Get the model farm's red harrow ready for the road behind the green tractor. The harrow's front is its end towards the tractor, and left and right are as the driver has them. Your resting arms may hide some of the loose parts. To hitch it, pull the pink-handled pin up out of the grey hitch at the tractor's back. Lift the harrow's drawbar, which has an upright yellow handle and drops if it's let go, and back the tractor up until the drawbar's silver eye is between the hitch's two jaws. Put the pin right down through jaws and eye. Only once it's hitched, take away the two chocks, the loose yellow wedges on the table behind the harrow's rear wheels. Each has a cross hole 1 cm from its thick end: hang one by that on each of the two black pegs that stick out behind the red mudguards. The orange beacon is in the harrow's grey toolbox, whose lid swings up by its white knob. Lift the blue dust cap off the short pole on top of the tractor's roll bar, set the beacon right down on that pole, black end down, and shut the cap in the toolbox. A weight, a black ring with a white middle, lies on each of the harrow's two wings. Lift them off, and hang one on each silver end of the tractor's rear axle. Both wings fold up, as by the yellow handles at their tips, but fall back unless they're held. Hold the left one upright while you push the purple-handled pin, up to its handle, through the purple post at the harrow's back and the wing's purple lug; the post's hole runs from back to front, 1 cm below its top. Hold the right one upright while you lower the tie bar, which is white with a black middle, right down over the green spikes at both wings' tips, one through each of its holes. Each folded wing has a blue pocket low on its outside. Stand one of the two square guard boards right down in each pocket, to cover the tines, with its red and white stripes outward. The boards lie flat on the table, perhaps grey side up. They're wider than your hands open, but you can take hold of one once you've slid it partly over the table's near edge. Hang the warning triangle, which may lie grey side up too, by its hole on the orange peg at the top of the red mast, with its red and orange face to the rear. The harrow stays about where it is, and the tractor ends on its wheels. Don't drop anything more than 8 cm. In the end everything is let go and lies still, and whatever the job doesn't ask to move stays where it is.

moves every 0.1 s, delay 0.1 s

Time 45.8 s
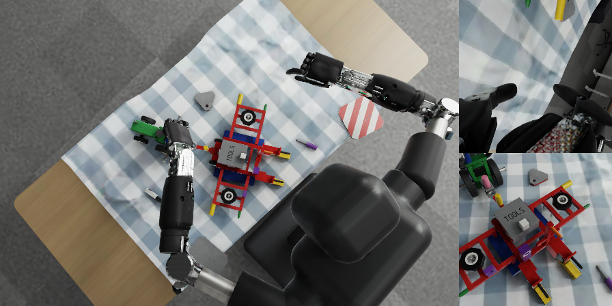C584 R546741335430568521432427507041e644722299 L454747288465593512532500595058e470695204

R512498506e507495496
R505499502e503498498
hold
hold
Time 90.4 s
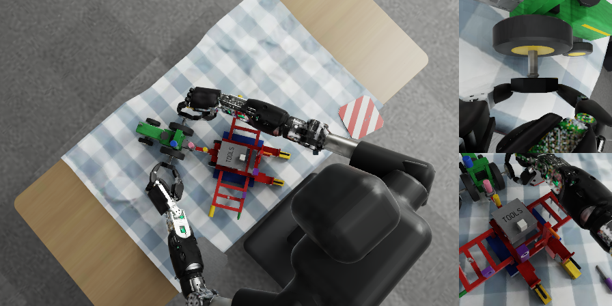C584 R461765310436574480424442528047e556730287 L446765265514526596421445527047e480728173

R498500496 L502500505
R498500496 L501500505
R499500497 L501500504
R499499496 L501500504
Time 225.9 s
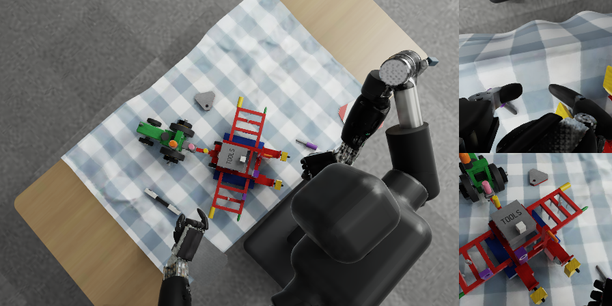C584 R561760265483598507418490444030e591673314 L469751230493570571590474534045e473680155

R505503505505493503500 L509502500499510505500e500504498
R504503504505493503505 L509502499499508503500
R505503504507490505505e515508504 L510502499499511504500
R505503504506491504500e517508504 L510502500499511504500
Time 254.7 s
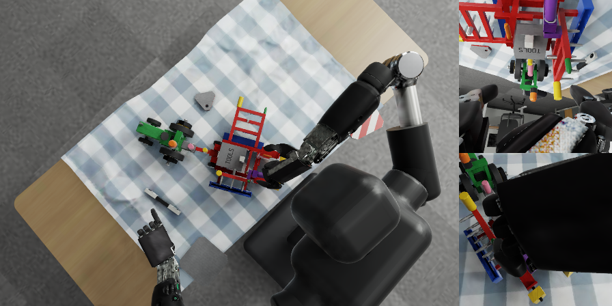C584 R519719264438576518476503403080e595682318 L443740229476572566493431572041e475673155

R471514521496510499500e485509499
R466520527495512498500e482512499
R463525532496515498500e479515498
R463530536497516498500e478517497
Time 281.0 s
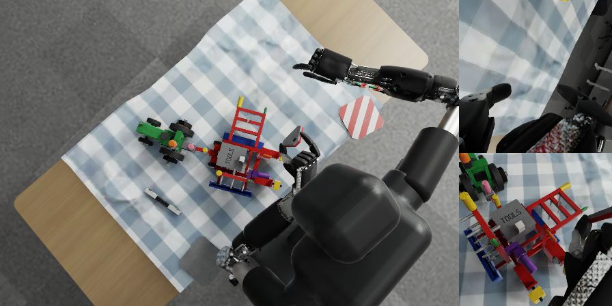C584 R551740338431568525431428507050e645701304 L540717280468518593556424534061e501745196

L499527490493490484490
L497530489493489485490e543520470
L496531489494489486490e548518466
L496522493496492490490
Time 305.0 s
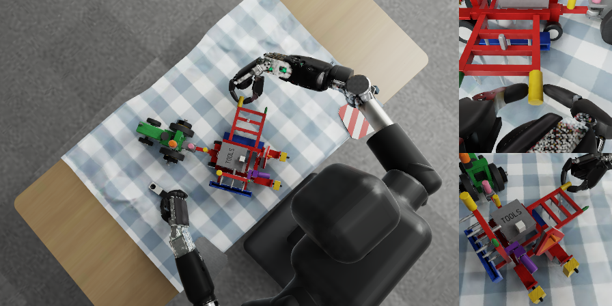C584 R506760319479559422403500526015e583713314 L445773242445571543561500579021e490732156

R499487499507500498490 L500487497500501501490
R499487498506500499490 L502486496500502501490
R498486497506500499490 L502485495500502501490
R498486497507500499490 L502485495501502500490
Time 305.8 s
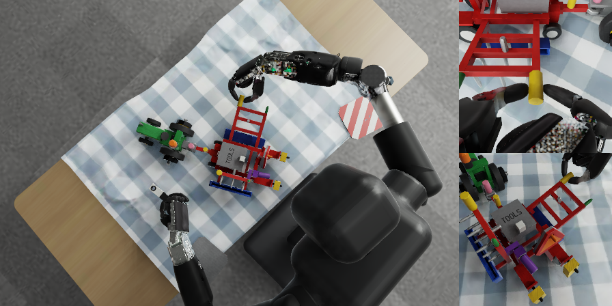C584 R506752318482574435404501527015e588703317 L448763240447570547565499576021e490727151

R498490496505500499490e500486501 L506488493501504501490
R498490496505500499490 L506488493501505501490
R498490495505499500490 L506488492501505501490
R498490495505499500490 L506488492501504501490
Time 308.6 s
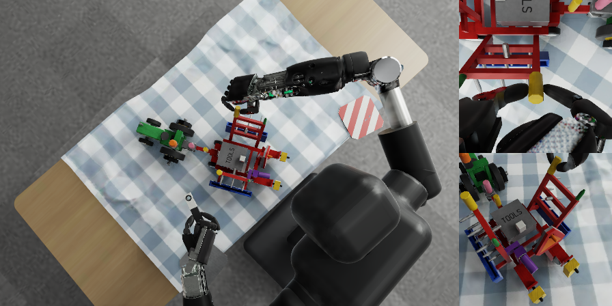C584 R503734305494597477404500527015e586684316 L475737230471565570592498539021e492702133

R496494490505499499490e492487495 L512492501500504501490
R496494491504499500490 L509493501500504501490
R496495490503499500490 L510493501500504501490
R496495489504499499490 L512493502500504500490
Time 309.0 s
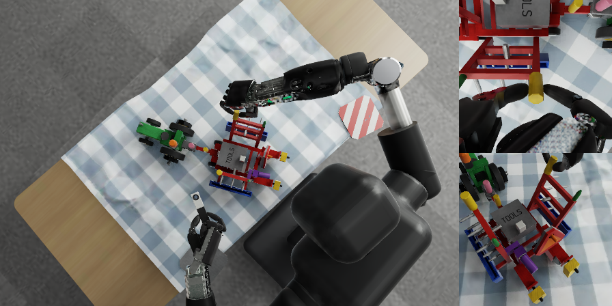C584 R502733303496599483404500527015e583681315 L480734230474564572594499534021e492700132

R496495489505499499490 L512493502500504500490
R496495489505499499490 L512493502500504501490e496490502
R496495489504499499490 L512493503500505501490e495489502
R496495489504499499490 L513493503500505501490
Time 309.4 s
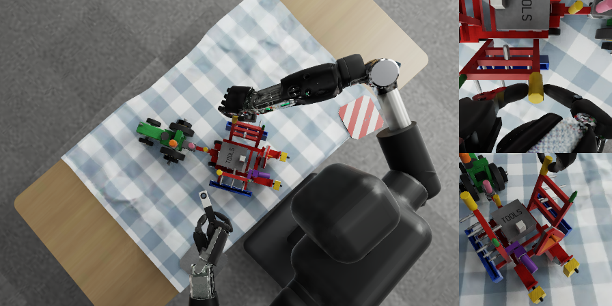C584 R501732300498600491404501527015e581679314 L485732231478564574596499529021e491698132

R496496489504499500490 L513492503500505501490
R497496490504499500490 L510494502500504501490
R497497490504499500490e492487493 L510494503500503500490
R497497489504499499490e491486491 L512493504500504500490
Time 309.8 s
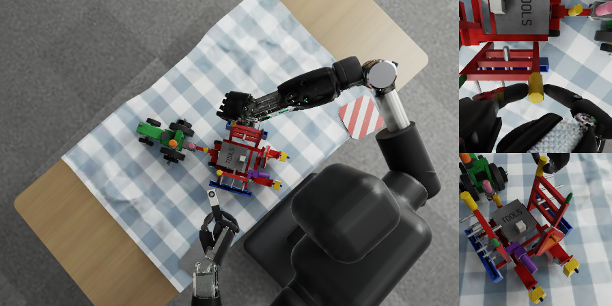C584 R500731297499600497404500527015e579676312 L489730232482564575597500523021e490696133

R497497489504499499490 L513493505500505501490
R497497489504499499490 L513493505500505501490
R497498489504499499490 L513493505500504501490
R497498489504499499490 L512493505500504501490
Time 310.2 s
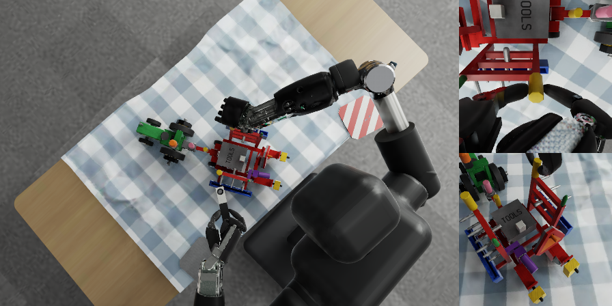C584 R499730294501600504404500527015e575672309 L495727234487564575599500517021e488696134

R497498489504499499490 L512493505500505501490e492493506
R497498491503499499490e491488490 L510494504500504501490e493493506
R498498492e493488491 L510494505500504501490
R498498493502499499490 L511494507500504501490
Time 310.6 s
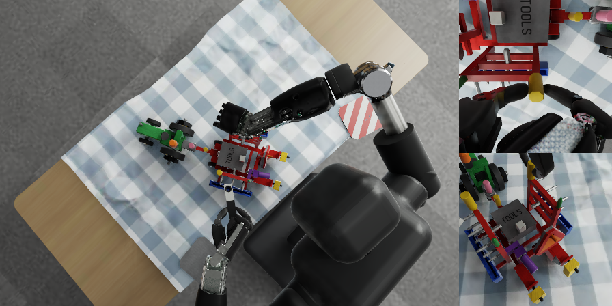C584 R499730291502600508404500527015e573670307 L499725235490565576599501512021e486695137

R498498494 L512493508500505501490
R498499494502499500490 L512493508500505500490
R498499494 L512493508500505500490
R498499493502499500490 L512493508501505501490
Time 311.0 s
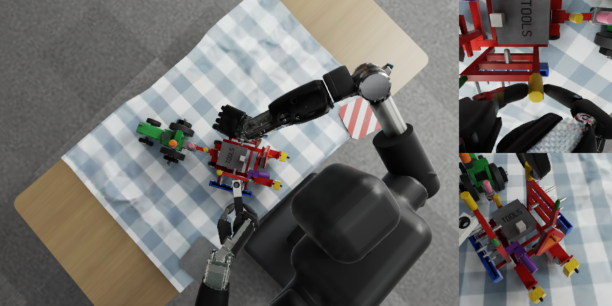C584 R498730290503599511404500527015e571668305 L504724238495566575600501506021e483697140

R498499494e494491492 L512493508501505501490e491503513
R498499494501499500490e495490491 L510494507500504500490e491500511
R499499496 L507495509500504501490
R499499496 L506496512500504501490
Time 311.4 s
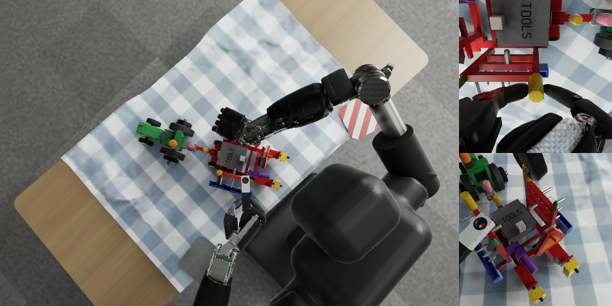C584 R498730289504599513404500527015e570666303 L509722241500566575600501500021e480700145

R499499497 L507495513500505500490
R499499497 L507495513500505500490
R499499497 L507496514500505501490
R499499497e497493494 L507496514500505501490
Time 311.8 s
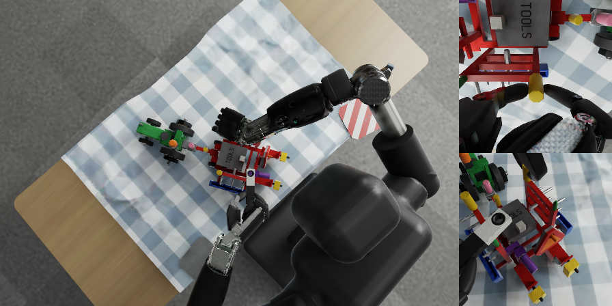C584 R498730289504599513404500527015e570665303 L511721246504567574600501493021e477705152

R499499497e497491493 L507495513500505500490
R499499498 L506496510500503500490e493501516
L503498511500503500490e493499516
L500499514499503500490
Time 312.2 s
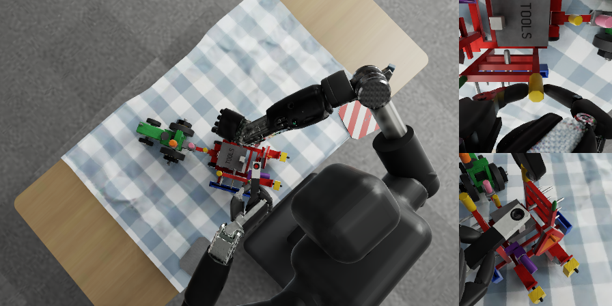C584 R498729288503599513404500526015e569664301 L514720251509568573599501487021e474709161

L500499515499503500490
L501499515500504500490
Re497491493 L501499514500504500490
Re497491492 L501499513499503500490e495496516
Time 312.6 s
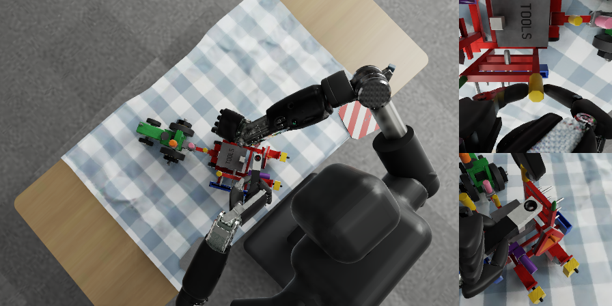C584 R498729288503599513404500527015e569663301 L514721256512569572598501482021e472710167

L501499511e494493514
L500498510500502501490
L500499510
L500499507500502500490
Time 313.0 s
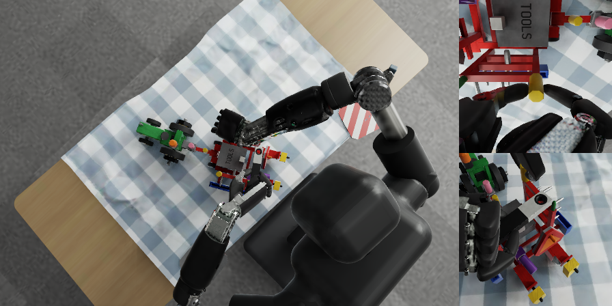C584 R498729288503599513403500526015e569661299 L515721261514570570598501479021e471709172

Re498492492 L500500505
Re497491491 L499501506
L500502506500502500490e497493507
L500501505e496491507
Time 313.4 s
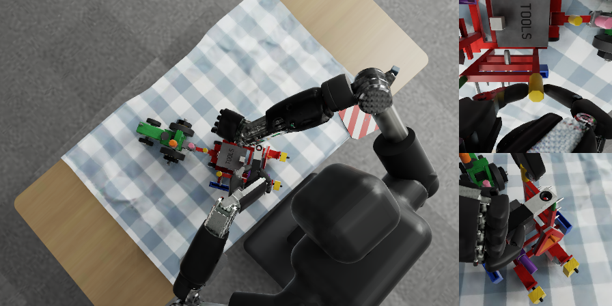C584 R498729288503599513404500526015e568660298 L515722263516570570597500477021e470710175

L498500505
L499500504500501501490
Re497492492 L500500504
Re497492491 L500500504
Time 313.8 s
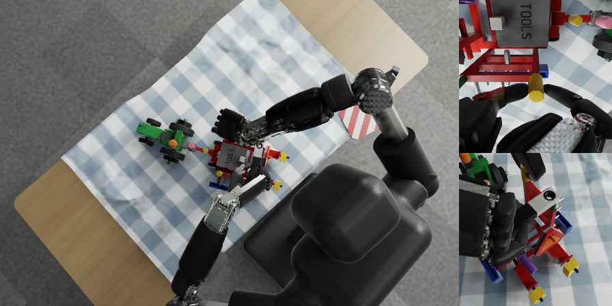C584 R498729288503599513404500527015e568659297 L515722265517570569597501476021e470708177

L500501504499501500490
L500501504
L500500504
L500500503e498494504
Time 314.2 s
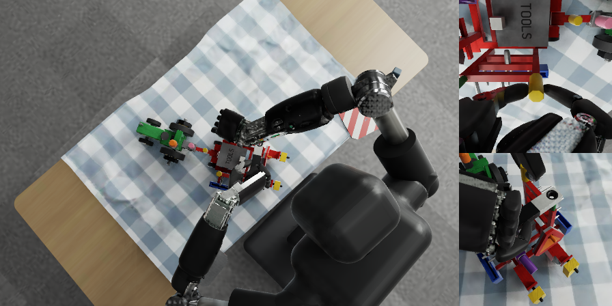C584 R498729288503599513404500526015e567658296 L515723266518571568597500475021e469709179

L500500503500501500490e498493504
Re498494493 L498500504
Re498494493 L499500504
L500500504500501500490
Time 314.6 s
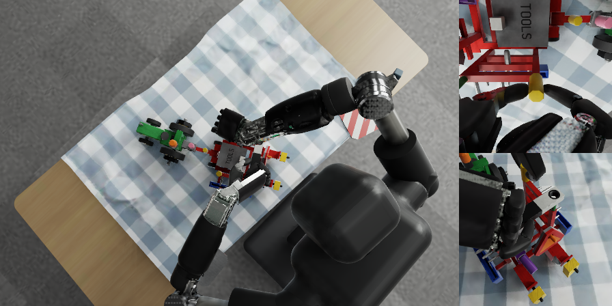C584 R498729288503599513404500527015e567657295 L515724267518571568597500474021e469707180

L500499503
hold
hold
hold
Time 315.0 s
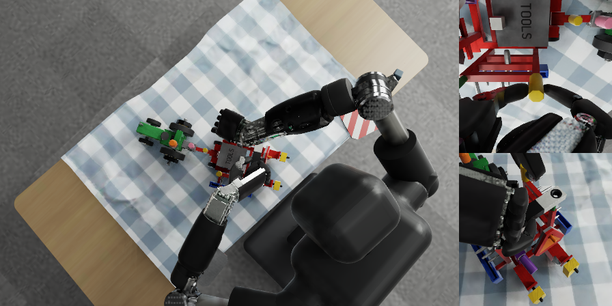C584 R498729288503599513404500526015e567656294 L515724268519571568596500473021e469708181

hold
hold
L499500500502500500490
L499501499503500499490
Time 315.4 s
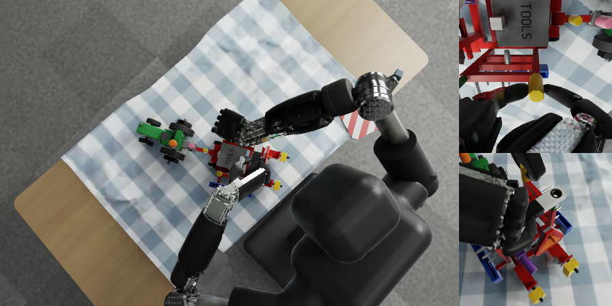C584 R498729288503599513404500526015e567656294 L515724268519571568596500473021e469708181

L499502498503500499490
L499501499503501499490
L499501499503501499490
L499501499503500499490
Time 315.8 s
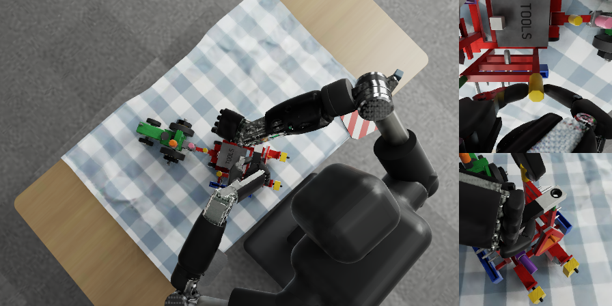C584 R498729288503599513404500526015e567656294 L515724268521568571596500472021e469708180

L499502498503500499490
L500501498503500500490
L499503499
L500505500
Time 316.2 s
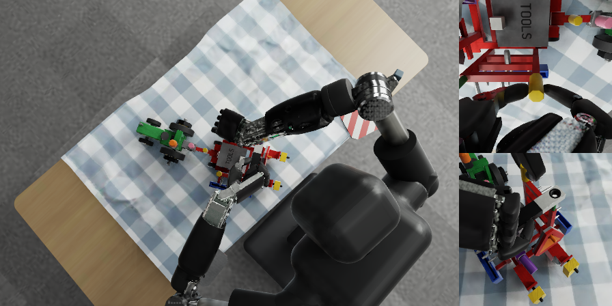C584 R498729288503599513404500526015e567656294 L515724268521565573596500472021e469708179

L500506500
L500506500
L500504500
hold
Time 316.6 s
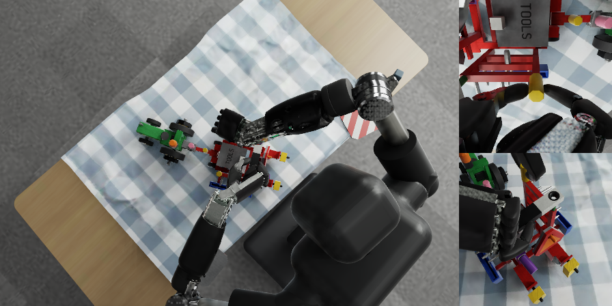C584 R498729288503599513404500526015e567656294 L514726268521565573596501472021e470709178

hold
hold
hold
L501500502
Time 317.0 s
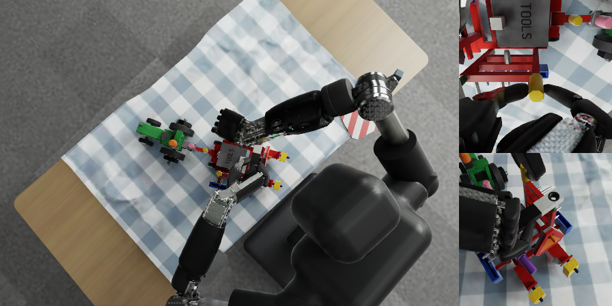C584 R498729288503599513404500526015e567656294 L514727268521565573596501472021e470709178

L502501504
L502503503
L501505500
L501506499
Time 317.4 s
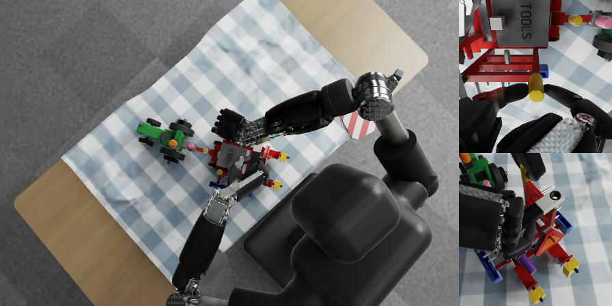C584 R498729288503599513404500526015e567656294 L515727269520564574596501472021e470710179

L501507499
L501505500
L500502500
hold
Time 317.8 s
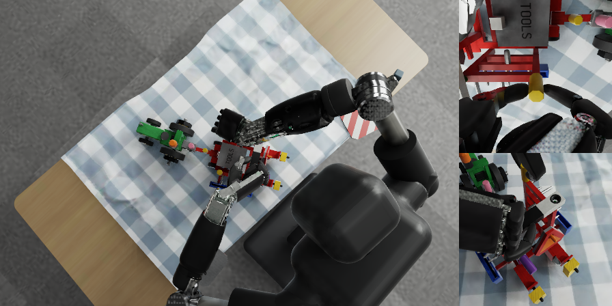C584 R498729288503599513404500526015e567656294 L515729269521564574596501472021e470710179

hold
L500502500
L500502500498500500490
L500503500
L500502500498500501490
L500501500497500501490
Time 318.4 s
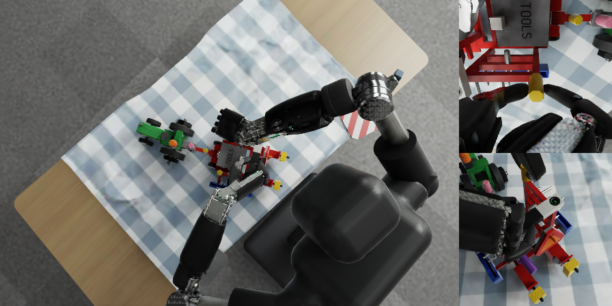C584 R498729288503599513404500526015e567656294 L515730268521567572596500472021e470710180

hold
L501501501497500501490
L501504501496500501490
L500504501
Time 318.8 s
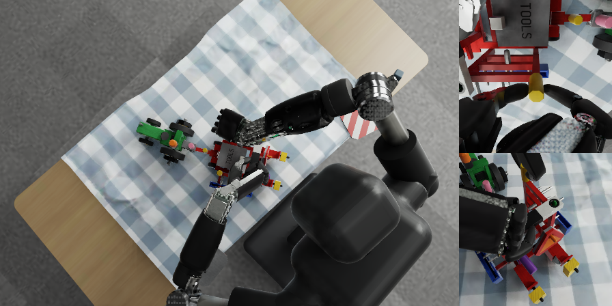C584 R498729288503599513404500526015e567656294 L515731269520570569596500472021e470710180

L500504500
L500502500
hold
hold
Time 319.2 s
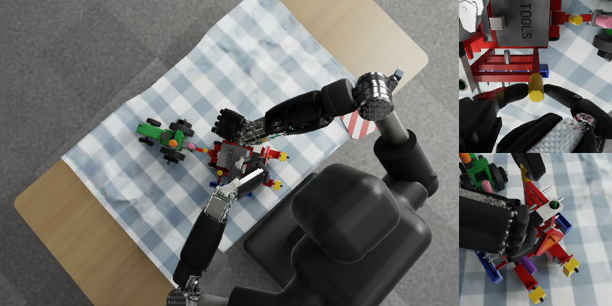C584 R498729288503599513404500526015e567656294 L515732269520570568596500472021e470710181

hold
L500503500
L500505500
L500505500
L500504499
L500504499
L500504499
L500504499
L500504499
L500504499
L500504499
L500504499
L500504499
L500504499
L500504499
L500504499
R500500499500500500521 L500504499498500501521
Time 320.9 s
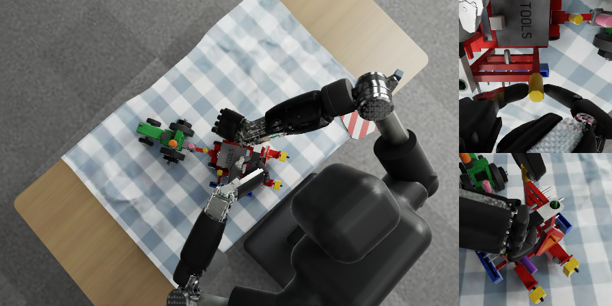C584 R498730288503599513404500527015e567656294 L515732269520570569596500472021e470711181

R500500499500500500521 L500504499498500501521
R500500499500500500513 L500504499498500501512
R501502501500500499505
R501502501
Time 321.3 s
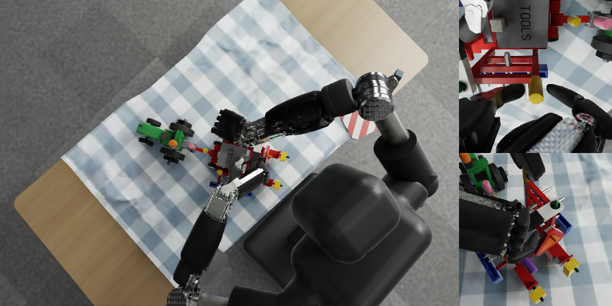C584 R498729288503599513403499526024e567656294 L515733269520571568596500472030e470711181

R501501501
hold
L500493500
L500487499
L499487499
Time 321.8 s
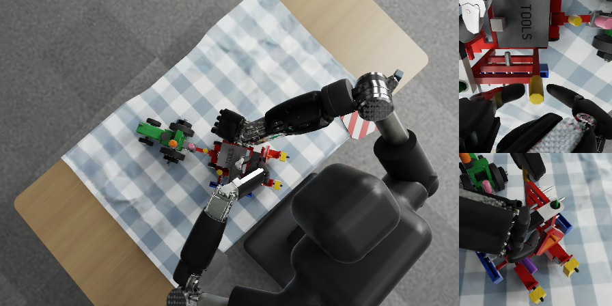C584 R498729288503599513404500526024e567656294 L515732269520571567596500472030e470710181

R500499497 L497488498501498499500
R500497494 L495487497501497498500
R500494491 L494487496500497497500
R499493490 L494488496500496497500
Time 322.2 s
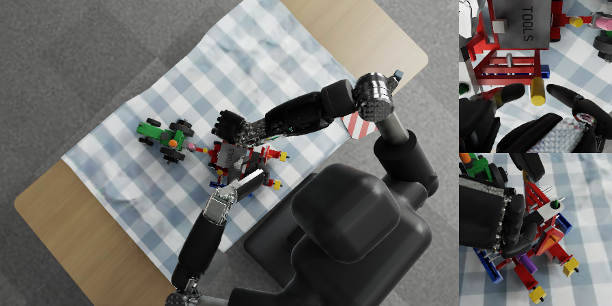C584 R498729287504599513404500526024e567656293 L514726268519570569597498474030e469709180

R499495493 L496492497500497499500
R501495493499501502500 L494494496500496497500
R503494492497502503500e504493496 L491492495500493495500
R503492491496502504500e506491496 L489492494501492495500
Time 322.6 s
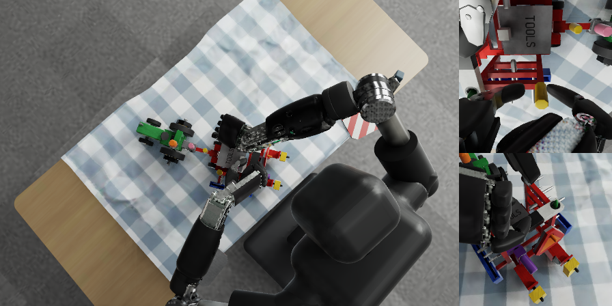C584 R498727284503599512404499528024e567654293 L512722267518569570598494480030e469707177

R503492492497502503500 L490492494501492495500
R505494495496504505500 L490493494500492494505
R507494497494505507500 L489493493501492494505
R508496498493505506500 L489493493501491494500
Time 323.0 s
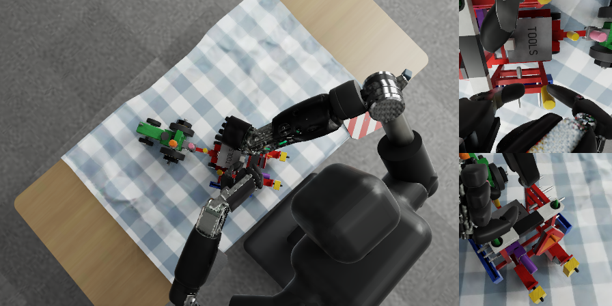C584 R500724281497600506405495532024e571652293 L508719264516567573599486491031e470707171

R507496499494505505500e511494501 L490494494500492495500
R507497499493505506500e511492499 L490495494500493495500
R507496500494505507500 L488495494501492494500
R509496500493505507500 L488495493500491494500
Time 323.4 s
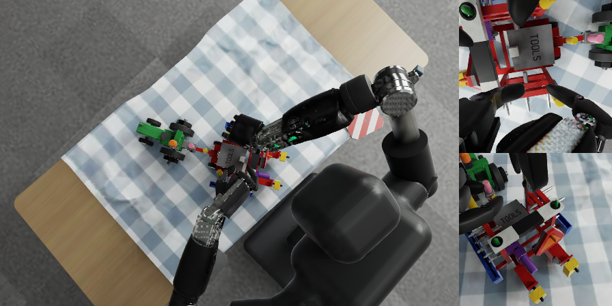C584 R503723280488599496409491540024e576651296 L504716262513565575598478502032e471705166

R507497499494504505500 L490496494500493495500
R507497499494505505500e510495501 L490497494500493495505
R508496499493506507500e512494500 L488498493500491494505
R508496501494506507500 L487498492500491494500
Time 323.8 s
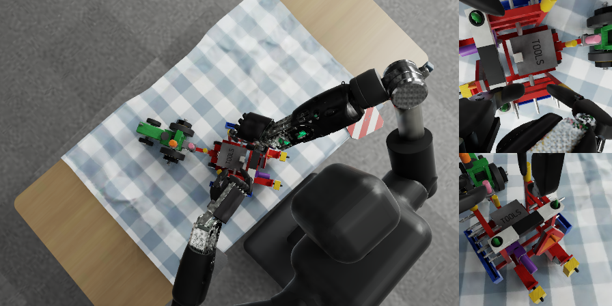C584 R506722280479597488413487548024e581652299 L499714260509563577595470513033e472704161

R506497501495504505500 L490499494500493495500
R506497499494504505500 L490500494500493495500
R508497499493505507500 L489501493500492494500
R509497499492505507500e514500504 L487502492500491494500
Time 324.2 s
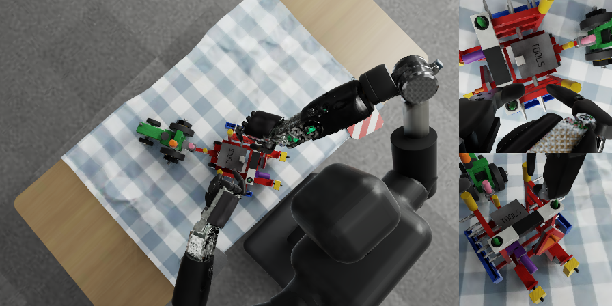C584 R509721280470594482418484555024e586652302 L495713257506562578590463523033e474702156

R507497499494504505500e510497501 L489502493500493495500
R507497500495504505500 L489503493500493495505
R508498500493505506500 L489503493500492494505
R508499499492505506500 L488504492500492494500
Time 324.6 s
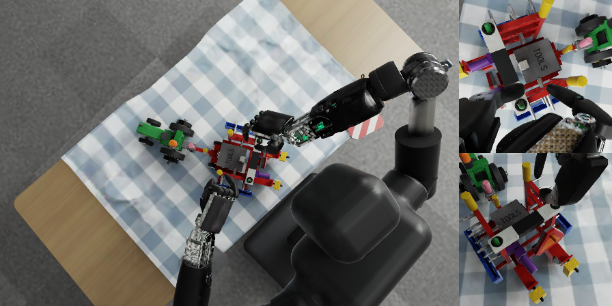C584 R512720280461589475423484562024e591653304 L490713255502561579583455533035e475700152

R508499498493504505500 L488504493500492495500
R508499498494504505500 L489505493499493495500
R508499498493504505500 L489506493499493494500
R508499498493504505500 L488507493500492494500
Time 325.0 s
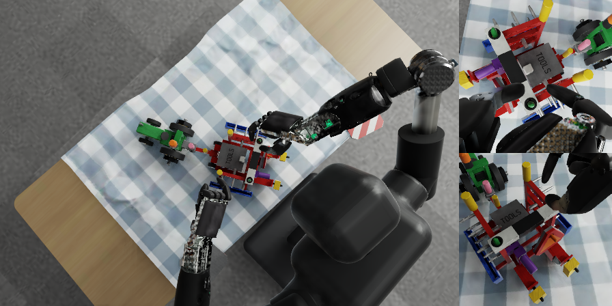C584 R516720279453583470428485568024e596656307 L485715252498561579575449541035e477699148

R509499498493505505500 L488507493500492495500
R506500499495503503500 L492505494500495497500e502492495
R506500499495502503500 L491505495500496497505e502491496
R507500498494503504500 L489507494499494496505
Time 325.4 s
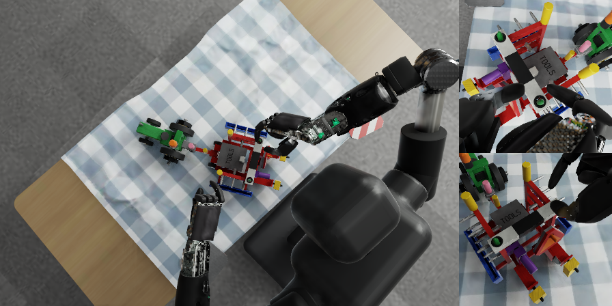C584 R519721279447577465433487573024e601658309 L481717250495561579568444547036e479697145

R508501498493504504500 L488508493499493495500
R508501497493504504500 L488508493499493495500
R507500498494503503500 L489507493499494496500
R507500498494503503500 L489507493500494496500
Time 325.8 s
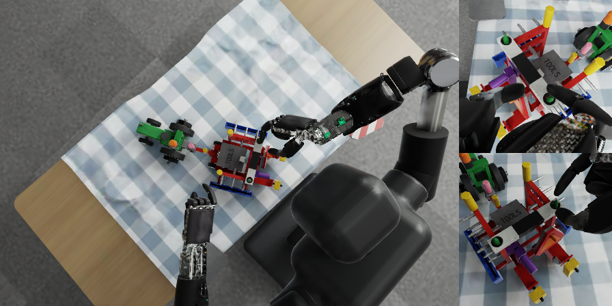C584 R522721278441571461437491577024e604661310 L477719247492562578560440553037e480696143

R508501498494503503500 L489507493500494496500
R508502497494503503500 L488508493499494495500
R508501497493503503500 L488507494499494495500
R508501498493503503500 L488507494500494496500
